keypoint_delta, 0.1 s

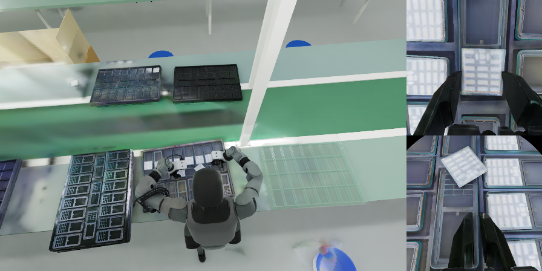R 31 1138 463, -69 71 -12, -14 3 99, 6. L -172 1138 407, 36 93 5, 13 0 -99, 46. Camera 1161, -2 87 50, 100 3 0

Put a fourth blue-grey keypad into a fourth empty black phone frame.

R500500500500500505501500496 L500500500499500505501500496
